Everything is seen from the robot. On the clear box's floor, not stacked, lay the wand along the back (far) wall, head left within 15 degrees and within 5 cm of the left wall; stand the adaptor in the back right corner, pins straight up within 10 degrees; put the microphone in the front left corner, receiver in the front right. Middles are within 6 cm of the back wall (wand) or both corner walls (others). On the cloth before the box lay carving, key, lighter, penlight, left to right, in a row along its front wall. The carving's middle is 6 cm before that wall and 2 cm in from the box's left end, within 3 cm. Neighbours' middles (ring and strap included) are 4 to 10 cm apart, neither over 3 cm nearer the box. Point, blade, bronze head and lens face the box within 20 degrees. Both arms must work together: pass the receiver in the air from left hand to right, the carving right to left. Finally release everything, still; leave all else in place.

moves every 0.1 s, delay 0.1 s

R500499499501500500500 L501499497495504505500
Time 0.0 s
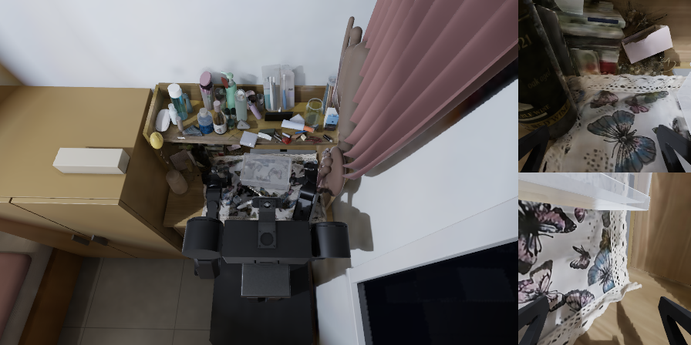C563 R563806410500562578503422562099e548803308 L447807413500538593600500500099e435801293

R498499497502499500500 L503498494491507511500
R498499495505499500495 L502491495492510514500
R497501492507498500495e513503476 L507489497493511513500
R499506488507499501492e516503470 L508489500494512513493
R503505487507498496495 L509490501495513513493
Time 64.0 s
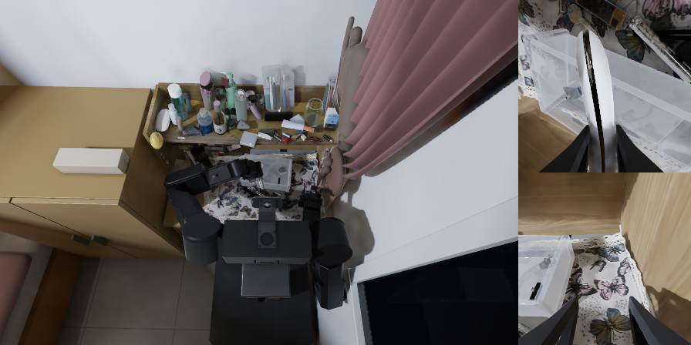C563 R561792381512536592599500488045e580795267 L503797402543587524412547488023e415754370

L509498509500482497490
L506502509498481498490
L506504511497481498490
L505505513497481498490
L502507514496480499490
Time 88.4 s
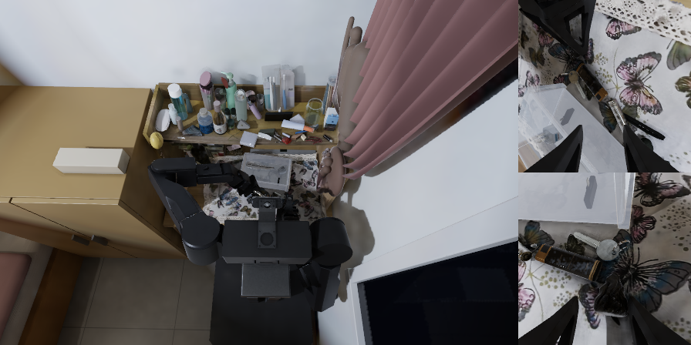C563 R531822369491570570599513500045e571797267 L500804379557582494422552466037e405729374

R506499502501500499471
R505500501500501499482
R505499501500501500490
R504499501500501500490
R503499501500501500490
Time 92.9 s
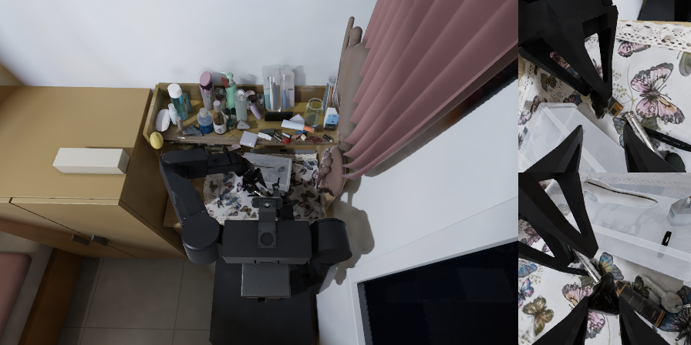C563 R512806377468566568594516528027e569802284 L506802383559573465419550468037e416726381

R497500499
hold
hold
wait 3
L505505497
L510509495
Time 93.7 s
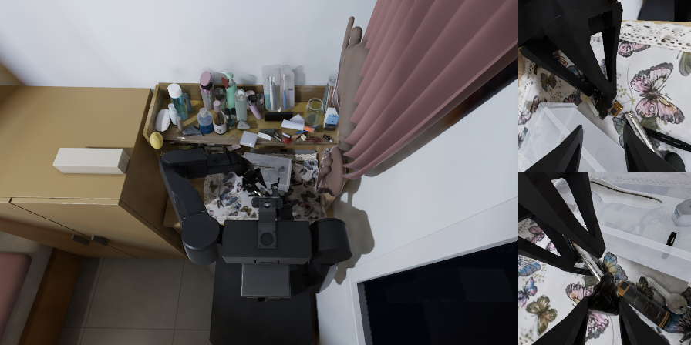C563 R511806376468566567594516529027e569802285 L506802383559573465419550469037e416727381

L511511492
L509511490
L505513489
L505512490
L506511490
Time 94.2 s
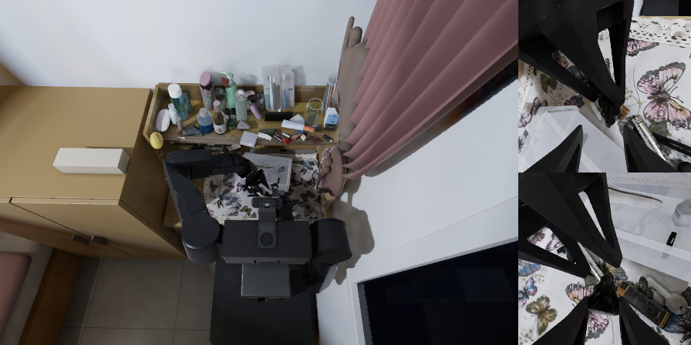C563 R511806376468566567594516529027e569802285 L510805383559573466419551470037e419728382

L504509492
L504509491
L504510492
L504509491
L503508491
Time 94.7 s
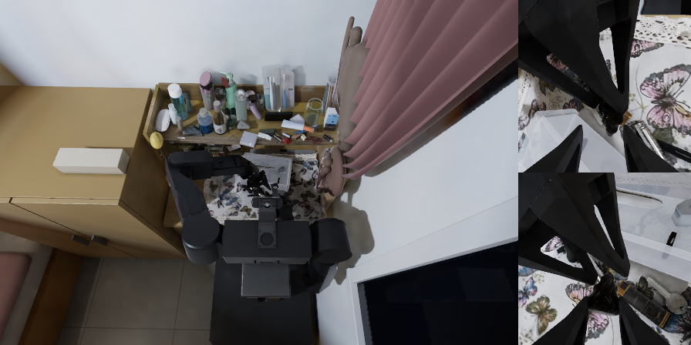C563 R511806376468566567594516529027e569802285 L512807382559573466419551469037e420730382

L501507493
L501506493
L501506493
L501506493
L501506493
L501504495498500500471
L500502498499500500471
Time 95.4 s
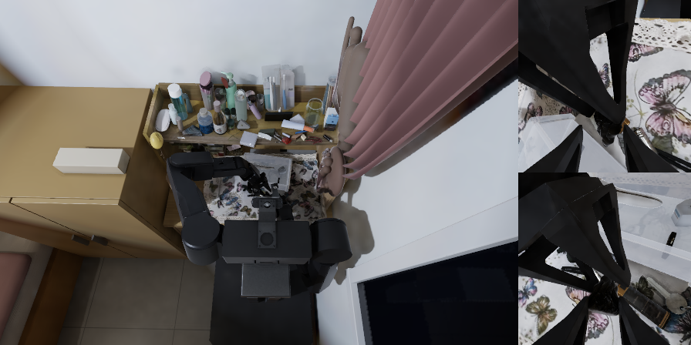C563 R511806376468566568594516529027e569802285 L512809380559573465419550469025e421732382

L501499500500500499484
L502498500500500499488
L501499500500500500488
L501499499500500500489
hold
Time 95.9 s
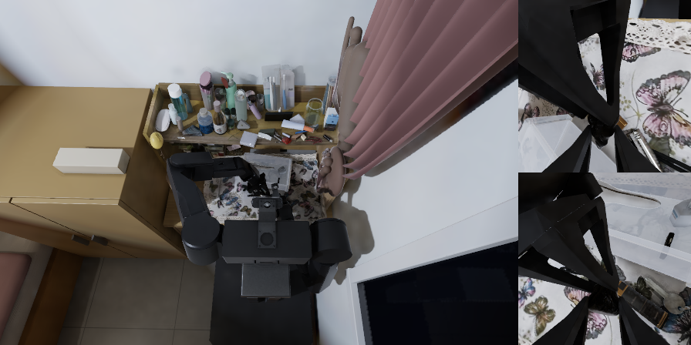C563 R511806377468566568594516529027e569802285 L512809380559573464419550469020e421732382

hold
hold
hold
R499500499500500500518
R499500499500500500518
R499500499500500501514
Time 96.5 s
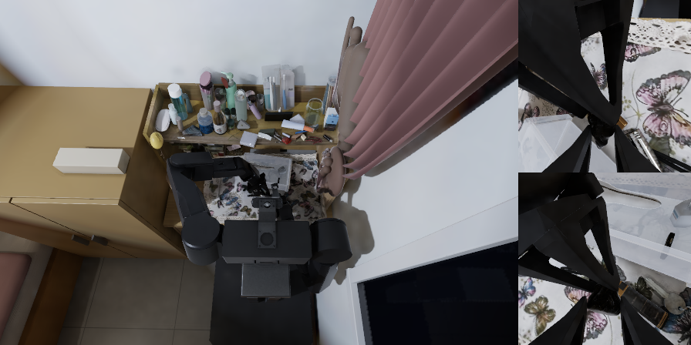C563 R511806376468566568594516529041e569802285 L512809380559573465419550469020e421732382

hold
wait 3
R502497497 L499498501
R503494495 L498496502
R506489490 L495494503
R508486486 L493491505
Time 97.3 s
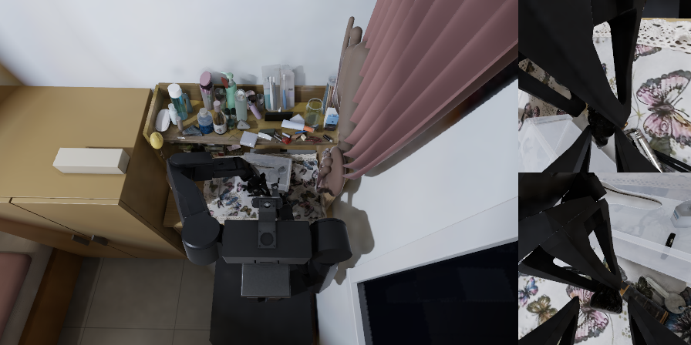C563 R511804375467566567594517529043e570802284 L512809380559573464419550469020e420731382

R509485485 L485490506503502500490
R509483486 L476488509506504501490
R505489494501500499500 L466496509509505503490
R501496501 L462506503508506504490
R499500505501501498500 L465511496505505504490
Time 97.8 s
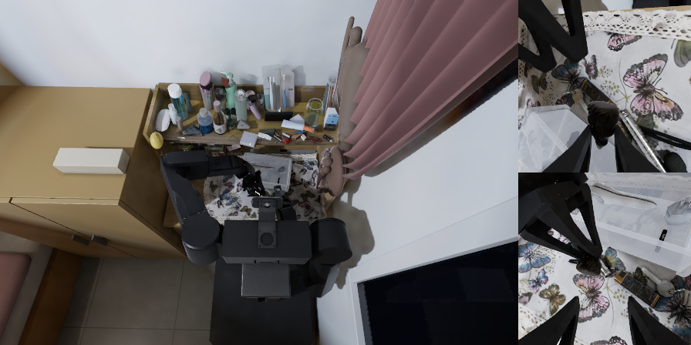C563 R513799371467566567594517530043e570801281 L502808382555577467416551479020e415728380

R498502507 L466513499506504505490
R495504509 L466512501506506505490
R494504509500500499500 L466511501505505505490
R496503506 L467508505505507504490
R497501503 L470505505505509502490
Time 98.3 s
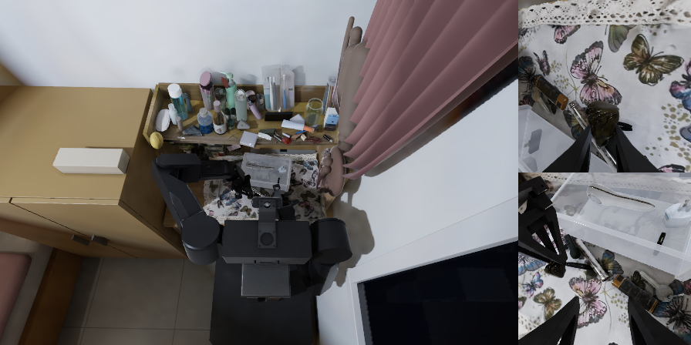C563 R513800373469567568595515529043e570802283 L487816381546583468412547492020e409726377

R498501502 L473503507505507501490e487496492
R498500502 L480502507503503501490e488499492
R498500502 L486505505502501499490
R498500502 L490509504502503498490
L487513503501502500490
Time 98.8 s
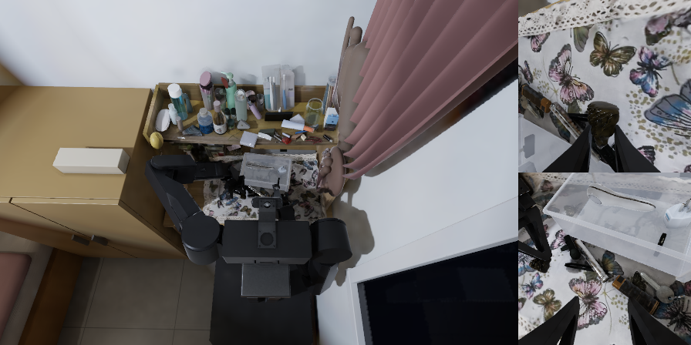C563 R513801373469567568595514529043e569802284 L481817382545583468413549505020e406725375

L486512503501501500490
L486510502
L487511502
L489512502e495510495
L491513501e496511495
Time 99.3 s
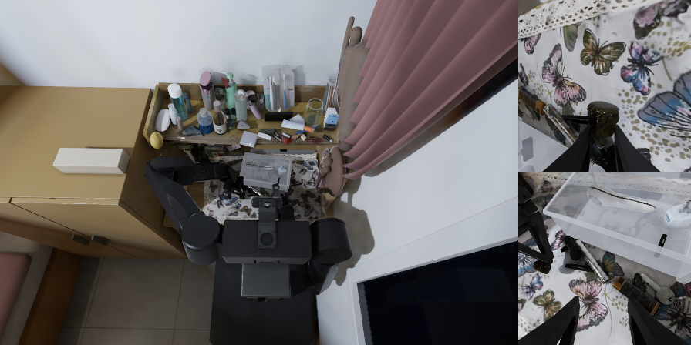C563 R513801374469567568595514529043e569802284 L479820383545583467414550509020e405727375

L494510501
L493505506
L494502507
L495501506502500501516
L495501505502500501516
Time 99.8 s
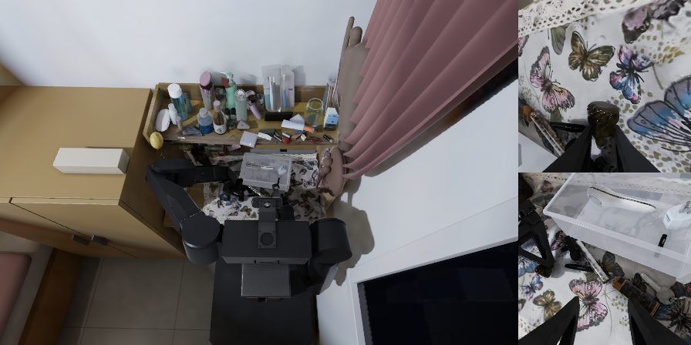C563 R513801374469567568595514529043e569802284 L478823382545583467413550508022e405730374

L495501504501499501513
L495501504
L496501504
L496500504
L497500502
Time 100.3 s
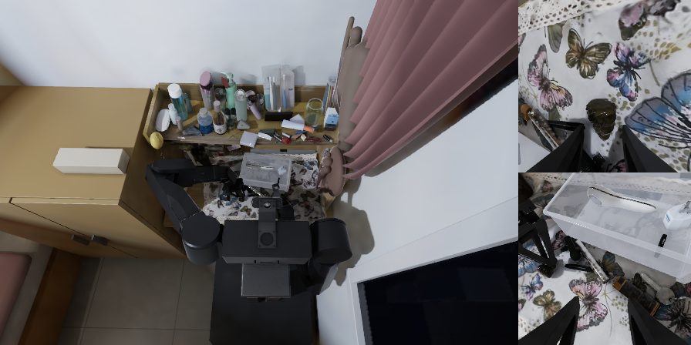C563 R513801374469567568595514529043e569802284 L478823383545583468413549507035e405730374

L498500502
hold
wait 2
R504497500500503498500 L503488503500498500500
R508494499501506496500 L506477506499496501500
R516488500500508496500 L519469505498491502500
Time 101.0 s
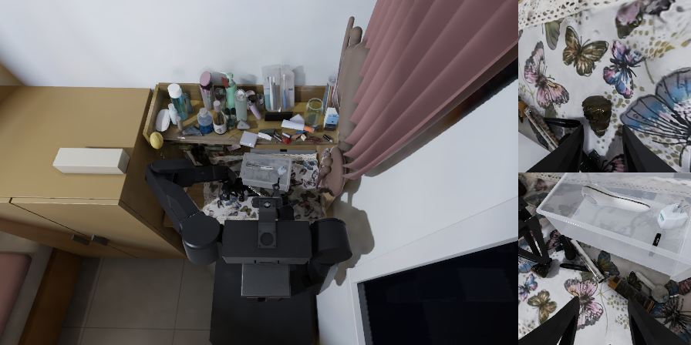C563 R515800374475568570596510525043e568802284 L476822384543584468411546502035e405729374

R525486500497510494500 L532465503498488503500
R520485503500507497500 L529475495498495500500
R524484508501507497500 L534481492498496500500
R536486508497510494500 L534485494496488503500
R543482512499512493500 L541484492497487502500
